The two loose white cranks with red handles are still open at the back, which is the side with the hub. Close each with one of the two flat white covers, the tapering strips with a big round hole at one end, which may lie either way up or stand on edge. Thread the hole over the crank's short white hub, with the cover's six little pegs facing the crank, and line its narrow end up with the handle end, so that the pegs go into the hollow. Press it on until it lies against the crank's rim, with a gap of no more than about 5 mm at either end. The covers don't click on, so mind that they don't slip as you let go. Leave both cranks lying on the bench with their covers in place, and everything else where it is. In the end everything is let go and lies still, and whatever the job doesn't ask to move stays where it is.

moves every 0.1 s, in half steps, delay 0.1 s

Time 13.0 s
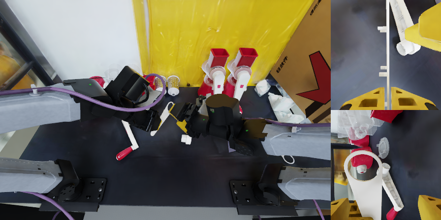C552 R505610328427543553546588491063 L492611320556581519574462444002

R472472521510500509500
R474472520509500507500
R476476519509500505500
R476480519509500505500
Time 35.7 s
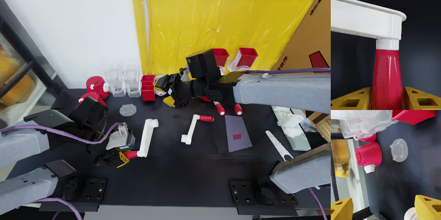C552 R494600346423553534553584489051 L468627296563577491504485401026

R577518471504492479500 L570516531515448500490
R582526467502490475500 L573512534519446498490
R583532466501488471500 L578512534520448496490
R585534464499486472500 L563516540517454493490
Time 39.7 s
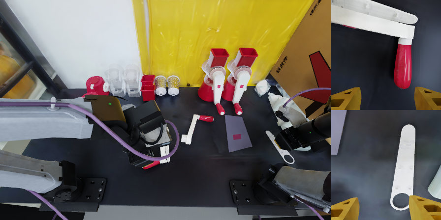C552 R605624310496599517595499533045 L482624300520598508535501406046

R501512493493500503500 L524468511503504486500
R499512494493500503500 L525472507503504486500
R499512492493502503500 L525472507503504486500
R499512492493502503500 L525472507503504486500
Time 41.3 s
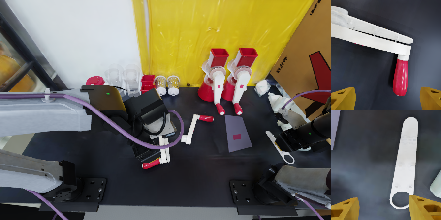C552 R605626309495599513594501533045 L488618303527596509542497409056

L501520513479440518500
L500518511479440518500
L500518511480438519500
L498518512483438520500
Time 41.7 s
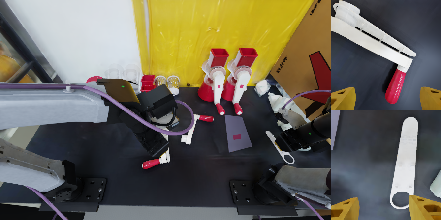C552 R605626309495599513594501533045 L491618306522597507564491423056

L496520511483438520500
L494520511483438522500
L492520512484438524500
L492520512484438524500
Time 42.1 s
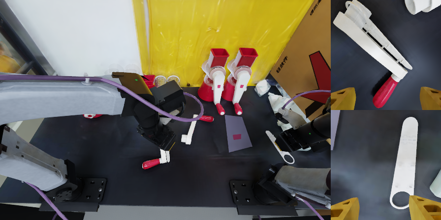C552 R605626309495599513594501533045 L494618309517598505582489444056

L491522510485436526500
L490524511487436525500
L490524511488436527500
L483522505491452524500
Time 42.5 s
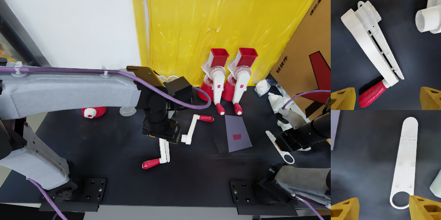C552 R605626309495599513594501533045 L497618311512599503594490468056

L483522505491456524500
L480522504491456525500
L483524505491460525500
L483524507492456527500
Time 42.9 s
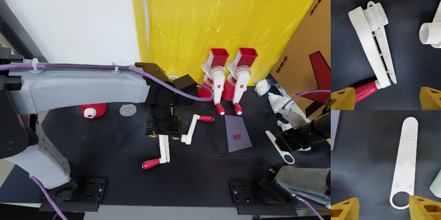C552 R605626309495599513594501533045 L499618313508600501599492488056

L481524506492454527500
L481524506492458527500
L477524501493470525500
L472524497495480524500
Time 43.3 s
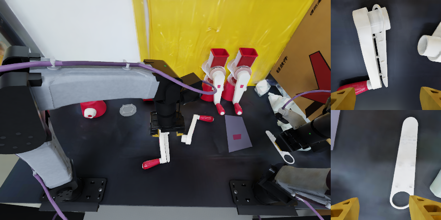C552 R605626309495599513594501533045 L501618315505600499600495506056

L472524495496488521500
L472522497496492521500
L474524496498494520500
L474522496498494520500
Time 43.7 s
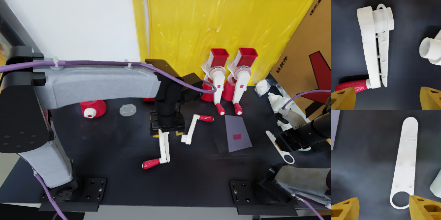C552 R605626309495599513594501533045 L500618315504600498599497510056

L477520497499496518500
L483512501499498513500
L489504500501500508500
L494500502
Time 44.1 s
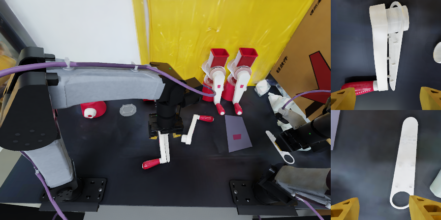C552 R605626309495599513594501533045 L498621314496600496599504512056

L498500501
hold
hold
hold
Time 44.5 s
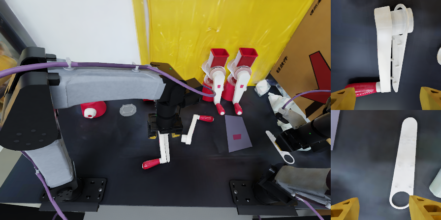C552 R605626309495599513594500533045 L497621314495600497599506513056

L504526500
L505554502
L505576502
L504592500501502497500
L507586501
L510580502503500492500
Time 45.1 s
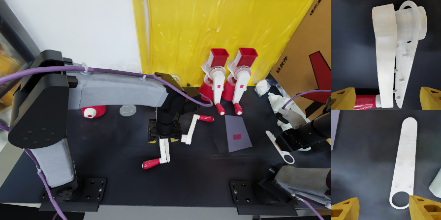C552 R605626309495599513594500533045 L496630314492600496599508513056

L513554505505500491495
L511534506503500492495
L511518504503500492492
L505514502502500495492
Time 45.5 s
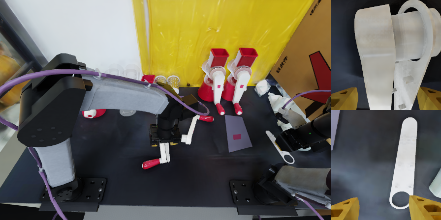C552 R605626309495599513594500533045 L497637314494600497599506513051

L502514499501502497492
L499514498501500497492
L499510498499500498492
L500506500499500498492
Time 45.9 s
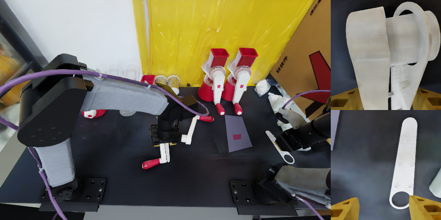C552 R605626309495599513594500533045 L497638315495600497599505513039

L503500501501500497492
L502500499499502498492
L499500498500502500492
L501498497500500500492
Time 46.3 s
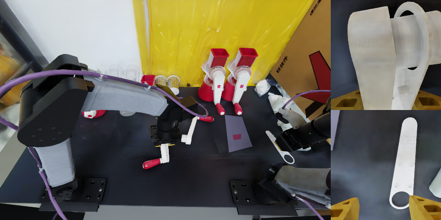C552 R605626309495599513594500533045 L497639315496600498599505513027

L501498497500500500492
L500498500500500500492
L500498500500500500492
L500498500500500500495
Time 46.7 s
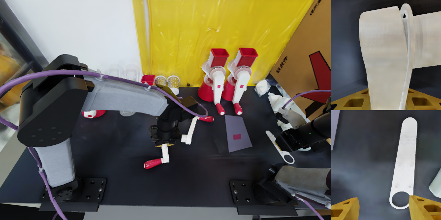C552 R605626309495599513594500533045 L497639315496600498599505513019

L500498500500500500495
L500498500500500500527
L500498500500500500527
L500498500500500500517
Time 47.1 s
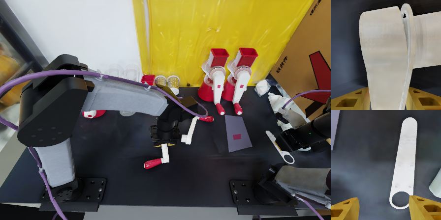C552 R605626309495599513594500533045 L497639315496600498599505513037

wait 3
L503466501
L503436501
L505400502
L505376502
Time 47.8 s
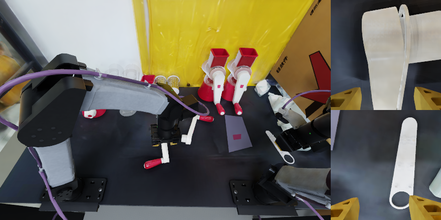C552 R605626309495599513594500533045 L498636315495600497599505513045

L497398497
L488432492
L480466489
L485478491
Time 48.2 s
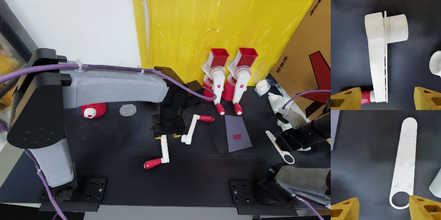C552 R605626309495599513594500533045 L499624316497600498599504513045

L491480495
L494480496
L497480499
L502480499
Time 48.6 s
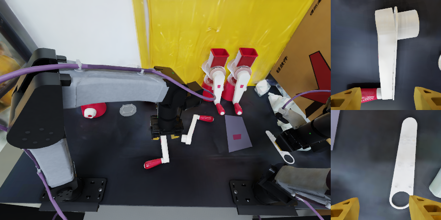C552 R605626309495599513594500533045 L498624315494600497599506513045

L503484501
L503492501
hold
hold
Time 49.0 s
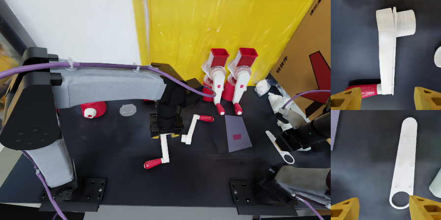C552 R605626309495599513594500533045 L498621315495600498599505513045

hold
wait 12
R509510516 L504494500501510487517
R518520532 L507486501504520474517
R524528542 L510478502507530465509
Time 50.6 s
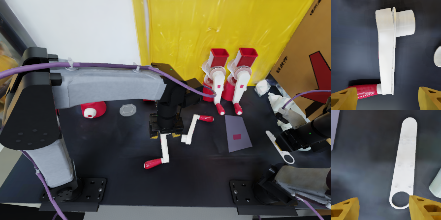C552 R606626310495599513594501533045 L498621315497600498599503511057

R524530546 L513474501508534462500
R520522537 L518480506507528465500
R515522530 L518488507506528469500
R510524524 L518492506507526471500
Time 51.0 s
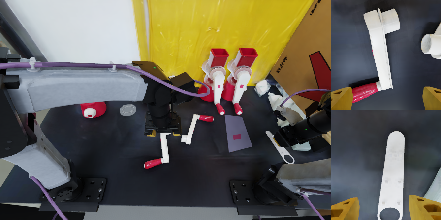C552 R609630315495599513594501533045 L498617315510599503599490498062

R506526519 L517490504507526471500
R505528517 L518488506506522473500
R505534517 L520486507506520473500
R505532511 L520486507508520473500
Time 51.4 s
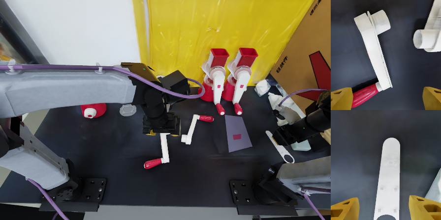C552 R610632317495599513594501534045 L498616315520598504597481487062

R502532506 L517488504508522473500
R501536502 L515484504510522472500
R500534500 L518486506507518475500
R496530495497504503500 L518490506505512481500
